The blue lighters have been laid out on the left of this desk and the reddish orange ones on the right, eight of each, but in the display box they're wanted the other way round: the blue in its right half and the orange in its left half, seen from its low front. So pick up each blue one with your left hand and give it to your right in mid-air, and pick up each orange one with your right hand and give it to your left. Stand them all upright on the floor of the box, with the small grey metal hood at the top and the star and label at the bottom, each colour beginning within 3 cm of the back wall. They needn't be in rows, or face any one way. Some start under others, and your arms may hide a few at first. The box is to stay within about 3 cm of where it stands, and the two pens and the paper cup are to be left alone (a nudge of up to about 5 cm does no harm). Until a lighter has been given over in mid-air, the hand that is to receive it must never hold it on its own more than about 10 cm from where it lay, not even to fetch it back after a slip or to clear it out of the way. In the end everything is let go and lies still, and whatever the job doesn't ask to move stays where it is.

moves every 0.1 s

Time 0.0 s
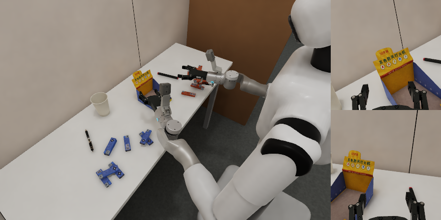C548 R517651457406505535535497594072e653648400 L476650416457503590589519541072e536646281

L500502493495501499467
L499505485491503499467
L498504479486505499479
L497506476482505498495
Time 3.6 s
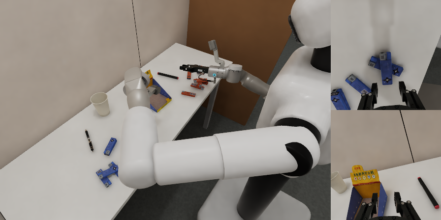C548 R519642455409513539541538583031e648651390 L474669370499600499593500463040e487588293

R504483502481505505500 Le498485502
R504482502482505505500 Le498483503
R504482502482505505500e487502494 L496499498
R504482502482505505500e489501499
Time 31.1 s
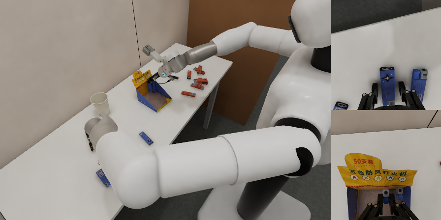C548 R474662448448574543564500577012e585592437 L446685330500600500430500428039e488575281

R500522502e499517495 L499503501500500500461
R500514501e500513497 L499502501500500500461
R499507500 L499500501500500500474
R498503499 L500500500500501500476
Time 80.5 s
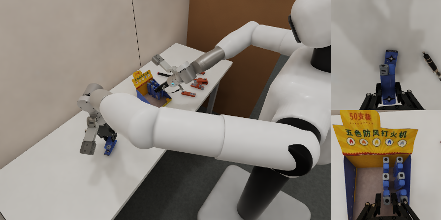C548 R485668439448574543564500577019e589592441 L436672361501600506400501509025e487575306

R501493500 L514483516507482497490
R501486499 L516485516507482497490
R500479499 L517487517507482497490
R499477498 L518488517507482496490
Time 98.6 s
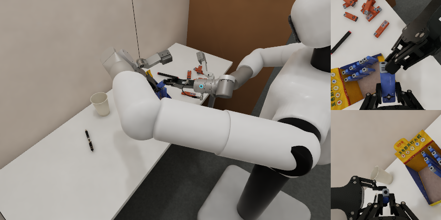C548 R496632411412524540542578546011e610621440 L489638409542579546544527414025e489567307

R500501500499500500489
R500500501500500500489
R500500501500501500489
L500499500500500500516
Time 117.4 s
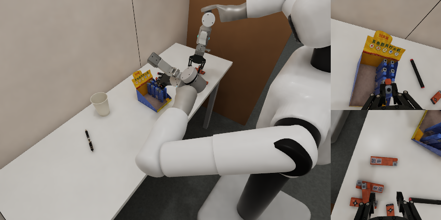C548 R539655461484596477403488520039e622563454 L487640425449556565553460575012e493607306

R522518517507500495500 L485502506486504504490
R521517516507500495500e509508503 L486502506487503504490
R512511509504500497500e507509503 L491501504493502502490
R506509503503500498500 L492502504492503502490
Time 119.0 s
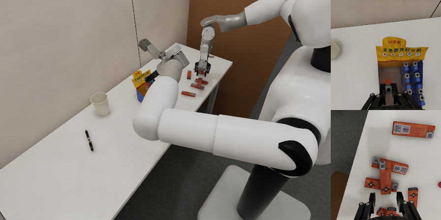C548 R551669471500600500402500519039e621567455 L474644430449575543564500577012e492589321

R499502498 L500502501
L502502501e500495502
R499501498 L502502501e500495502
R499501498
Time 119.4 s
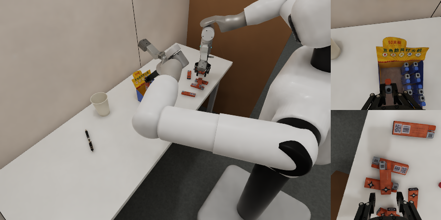C548 R551669471500600501402500519039e621567455 L474644430449575543564500577012e492587321

R499501498
R500501498
R500500498
hold
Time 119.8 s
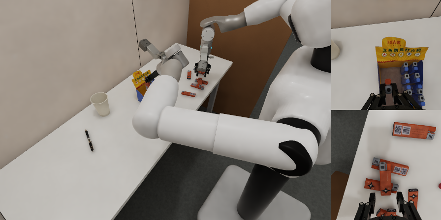C548 R551670471500600500402500519039e621567455 L474645430449575543564500576012e492588322

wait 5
R500507500 L494505504
R500514501 L488511509
R501522501 L483520512
R501525502 L481525514
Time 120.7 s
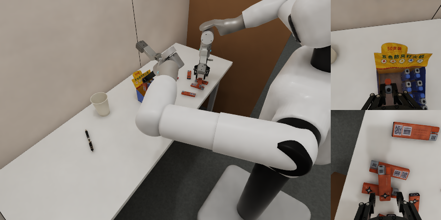C548 R551675471500600500402500519039e619570455 L469649435450575544565499576012e494589325

R502523501e497518502 L484531510
R502519500e499517502 L489533506
R497511498 L494534503
R496507499 L497533501
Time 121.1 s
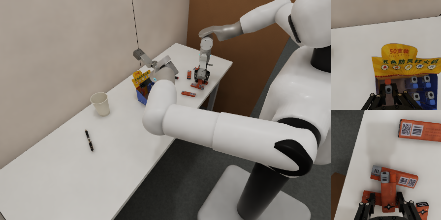C548 R552682472501600500402501519039e618574456 L465661438449575543565499576012e497594329

R496502499499499501461 L499525499
R497500499499499501460 L500517499
R497500500500500501474 L499509500
R497500500500500501476 L500506499
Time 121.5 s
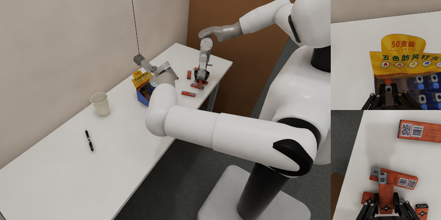C548 R552683472501600500402501518025e618575455 L465667438450575543565500576012e498597330

R497499499500500501476 L500504499
R497499499500500501476 L500503500
R498491499 L500502500
R499482500
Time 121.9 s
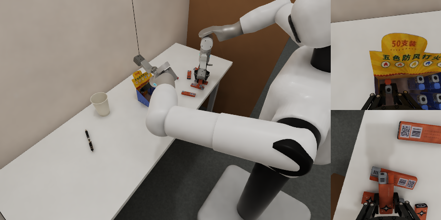C548 R552681471500600500402500518025e619574456 L465668438449575543565500576012e498597330

R495473499 L501501499500500500514
R492469496499501501490 L501501499500500500507
R486471490497500503490 L500501499500500500505
R482475486496500504490
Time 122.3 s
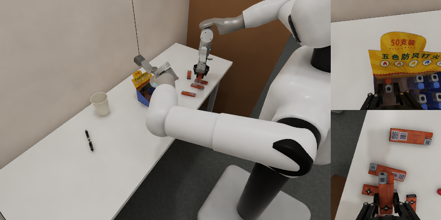C548 R549671468498600497402499519025e620570455 L465668438450575543565500576019e498597330

R479479482494500505490 L500491499
R478481481493499506490 L501482498
R478483482493499506490 L505471498502500500511
R477484482493500506490 L509466496503500500511
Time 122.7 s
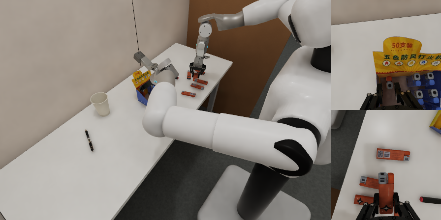C548 R540664461491599487402493519025e619569455 L466661436449575543564499577025e496595327

R477484481493500506490 L518468493508499499507e490501479
R478485480492500506490e492495497 L523473491512497497500e490508474
R478485480492499506490e491494497 L530482487515496495500
R480486484494499505490 L531483487518496495500
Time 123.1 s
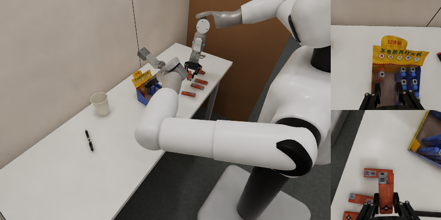C548 R531658452482595475403487520025e617568454 L475650432449567554559482578029e492597317

R481487484493500505490 L533486485519496495500
R478485481493500506490 L532487485518496495500
R478484481493500506490 L533488485518496495500
R478483480492500506490 L532487485518495495500
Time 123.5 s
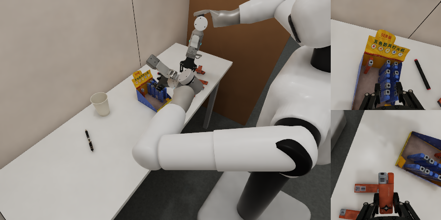C548 R523652445475590465404482522025e615569454 L487644426448553567552457574029e492603307

R478483481492500506490 L533488484518495495500
R478484481492499506490 L532487485518496495500
R479484481493499506490 L532489484517496494500
R482485483494500505490 L528489486516496495500
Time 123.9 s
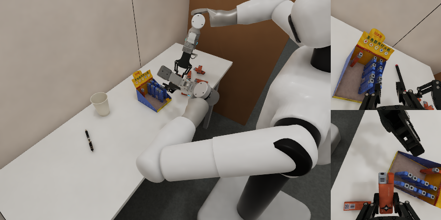C548 R515646437468584456406477524025e612571453 L498637420445537575543435563029e494610303

R487489488496500503490 L520494491510498497500
R489491491497500502490 L517496493507499497500
R489491491497500502490 L515492494507499498500
R490492491498500502490e493494497 L515493494506499498500
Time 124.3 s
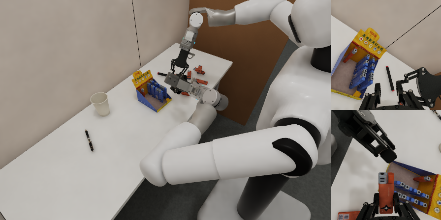C548 R510642433465580452407475525025e610571453 L504634417444529578539427556029e495614302

R492493492498500502490e494493497 L512495495505499498500
R496497496 L510496497504499498500e508514498
R498499499 L507498498e508514496
R498499499 L506498498502500499500
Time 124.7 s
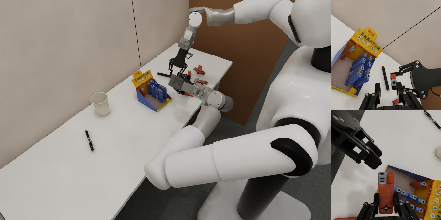C548 R508640431464579450407474525025e608569452 L507632416443527578538424553029e498618301

R497498498 L506496498502500499500
R496497496499499500490 L506496498502499499500
R496496496 L507495498503500499500e509513497
R497497497 L506497499e510515494
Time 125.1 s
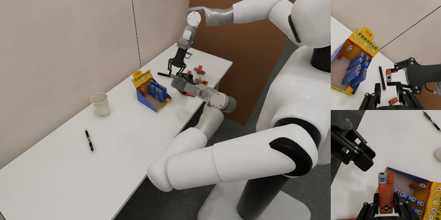C548 R506639430464579450407474525025e607569451 L510631415443524579537422551029e499620301

R498497498 L502500498
R499498499
R499498499
R499498499
R499498499
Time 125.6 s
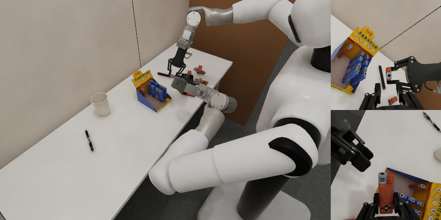C548 R506639429464579450407474525025e607569451 L510631415444525579536422550029e501622299

hold
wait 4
L497500505
L494500509
L490501513
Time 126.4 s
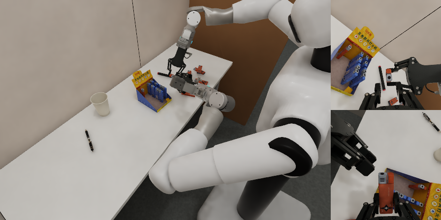C548 R506639429464579450407474525025e607569451 L508631417444525579536422550029e501622300

L488501515500499500500e505506506
L489501513e506507505
L492503510
L495503507
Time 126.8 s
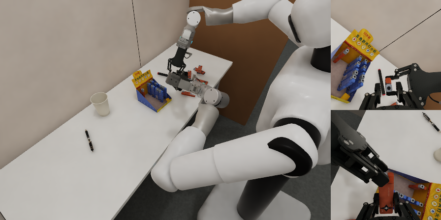C548 R506639429464579450407474525025e607569451 L505632421443525578536422551029e502623302

L497502505
L499501503500500500471
Re499493498 L499500502500500500471
Re499493498 L500500502500500500483
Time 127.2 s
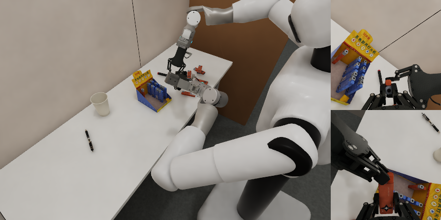C548 R506638429464578449407474525025e606568451 L504632422443524579536421550011e502624302

L500501501500500500489
R501502500 L501502500500500500489
R501502500 L501502500500500500489
R501502500500500500516
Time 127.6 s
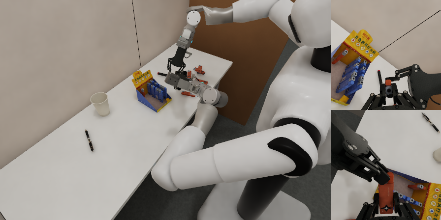C548 R506639429464579450407473525025e606567451 L504632422443524579536421550012e502624302

R501501500500500500516
R504493505500500500514
R507486510
R512485519501501500500 L498499497
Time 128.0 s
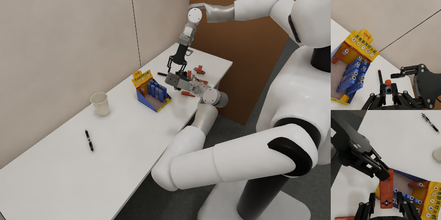C548 R508635432464579449407474525040e608566451 L504632422443524579536422550012e502624302

R515487524 L497499494
R517497529503501500500 L493501496499500500490e501502492
R518505531505502500500 L491502500497500500490e501502495
R519510530506502499500 L489503502496501501490
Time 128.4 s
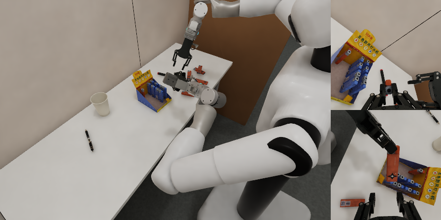C548 R515635442464581454407472524040e614565453 L502633422444527578537423552012e502624300

R518512528507502499500 L489503503495501502490
R517513527508502499500 L489501504493501503490
R518513527507501499500 L489500505491502502490
R518513527507501499500 L489499505491503502490
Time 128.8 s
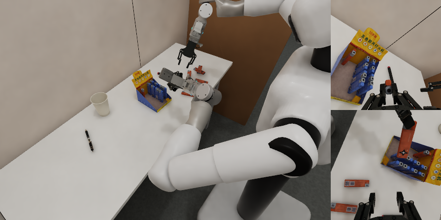C548 R522640453464586463407471522040e619564454 L499636423446535577540431560012e500621301

R518513528507502498500e510495501 L488498504492502503490
R518513528507502498500e509496501 L488500504492502504490
R518513529507503498500 L489500505491502503490
R518514528506503497500 L490500505491502503490
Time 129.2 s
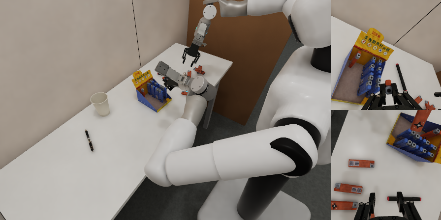C548 R529645464466590473407472522040e622564455 L496637425447543573545441567012e498617303

R518514527506502497500 L490498506492502503490
R518513528507502497500 L490500505491502503490
R519514528506503496500 L490499506492503503490
R518513528505503496500 L490499506492503503490
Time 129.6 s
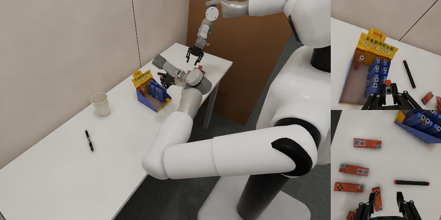C548 R536650475470594482406474522040e624564455 L492639427449551569550452572012e496613307

R519514529505503495500e503509502 L490499506491502503490
R520515529505503494500e501511502 L490499506491502503490
R516512526504503495500 L490499506492503502490
R515512526504502495500 L490499505492502502490
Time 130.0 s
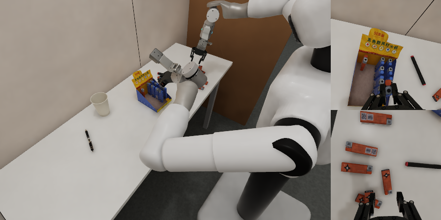C548 R543656486477597490405480523040e624567456 L489641429450559563554464576012e495609310

R516513526504502494500 L490499506492502503490e495481513
R519516527503502493500 L491499506491503503490e495479513
R519516527503502493500 L489499506491503504490
R518515524503502493500 L490500506491502503490
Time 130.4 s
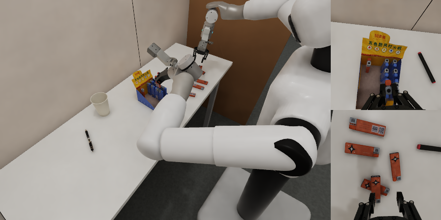C548 R550661497486599495404488525040e619570455 L486642431450565557558476578012e493603315

R515514520503502493500 L491502505491502503490
R509509512502501495500 L494499504495501502490
R507509509502501495500 L494500503495501502490e498482508
R508510510502501494500 L493501504493502502490e498478511
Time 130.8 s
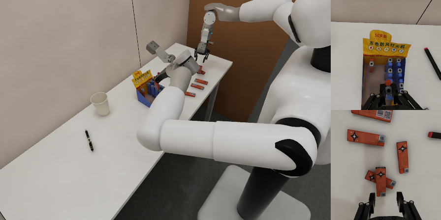C548 R553664502493600498404494526040e615573454 L484643432450570552561485578012e493598320

R507508507501501496500 L492497504495502503490
R504508504501501497500 L493499504494502502490
R503509502501501496500 L494502504493502502490
R502508501501501496500 L494499503496501502490
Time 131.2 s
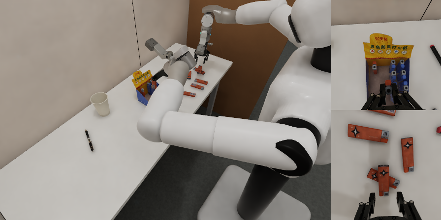C548 R554667503498600499404498526040e611576454 L482644434450573547563494577012e494594323

R502507501 L494500503496501501490e500483507
R502506501e501506501 L494501503496501501490e500481508
R502506501 L492497504497501503490
R499503499 L494500503497501502490
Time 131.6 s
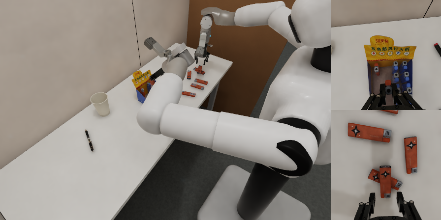C548 R555670503500600500404500527040e610577453 L480645435449574544564499577012e494589326

L494501504
L496500503
L498499501
hold
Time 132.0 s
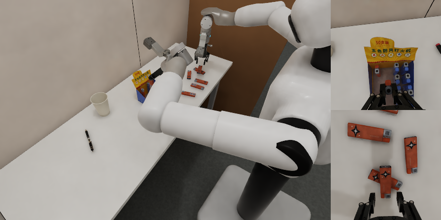C548 R555670503500600500404500527040e611578454 L478645435449575543564500577012e495589327

L499498500
hold
hold
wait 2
R500506501 L494506505
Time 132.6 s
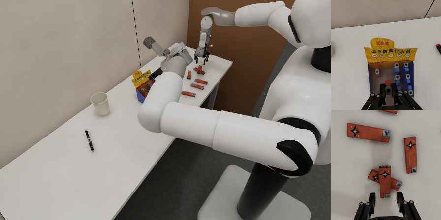C548 R555670503499600500404499527040e610578453 L478645436449574543565500576012e495589327

R500513501 L489511510
R500520500501500499500 L485520512
R500524500 L483525514
R501522500 L486531511
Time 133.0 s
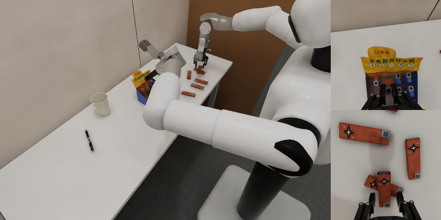C548 R554678503499600500404499527040e608582453 L472652442449574544565500576012e497592331

R502519500 L490534507
R501513500 L495535503
R501509500 L497533501
R501504501500500499460 L499524500
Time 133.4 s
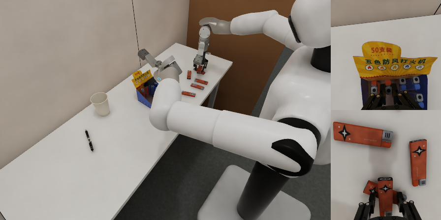C548 R554683503500600500404500527033e607586452 L469664443449574544565500576012e500596334

R501502500500500500460 L500516500
R500500500500500500474 L500509500
R501500500500500500476 L501507500
R501500500500500499476 L501504500
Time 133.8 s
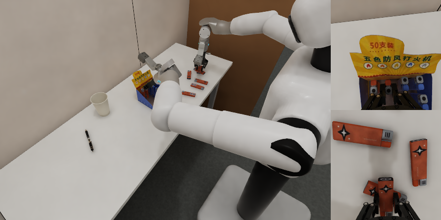C548 R555683504500600500404500528024e607586452 L469667443449574543565500576012e501598335

R500500500500500499476 L501503500
R500491500 L501502500
R501482500 L501502500
R498473497501498501490 L501502500499500500514
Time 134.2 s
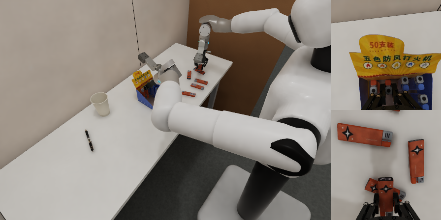C548 R554678503500600500404500527024e608583453 L469668443449574543565500576012e501598335

R495470493502497502490 L501501500499500500507
R491474484504493503490
R488480478505490503490
R486485472506487504490 L501493499
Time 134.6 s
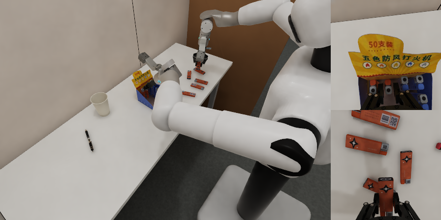C548 R550669496495600506401494516024e616572455 L469668443449575543565501576019e501598335

R485488473508485506490e526487504 L502485499
R486490471508484506490e526493504 L501478500501501500511
R481489468507484508490 L501476499501501499511e494496492
R480488468508483508490 L503476497501503498507e492496488
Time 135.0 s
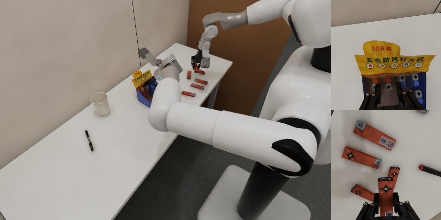C548 R543666485483597516402484492024e625568456 L471660442450575543566500575028e499595332

R483489470508483507490 L506477497502505496500
R485491470508484506490 L507478495502508494500
R487493471509484506490 L508477495502511492500
R486493471509484506490e510503501 L508477493503512491500
